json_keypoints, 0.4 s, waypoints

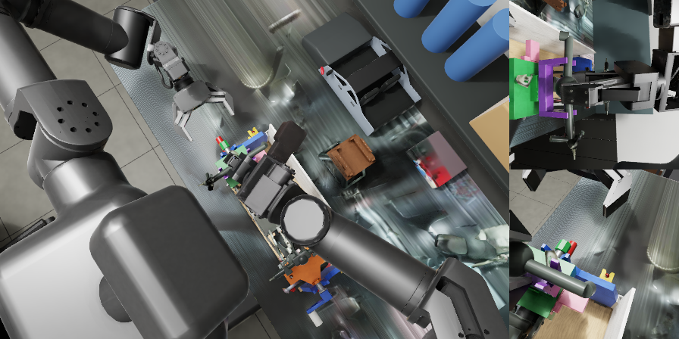R 216 131 229, -5 51 -86, 40 -78 -49, 35. L 215 223 218, 2 -96 -28, -100 -1 -3, 107. Camera 157 -29 1026, 10 16 -98, 84 -55 0
{"right": {"points": [222.8, 69.9, 332.1, 205.4, 152.9, 242.7, 227.5, 109.8, 215.6]}, "left": {"points": [212.7, 338.5, 252.4, 151.3, 223.0, 216.3, 277.9, 223.9, 220.3]}}

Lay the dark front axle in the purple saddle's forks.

{"right": {"points": [222.9, 70.2, 324.7, 212.3, 139.6, 226.8, 220.3, 124.1, 217.0]}, "left": {"points": [212.4, 338.3, 252.3, 151.1, 222.8, 216.2, 277.7, 223.7, 220.2]}}
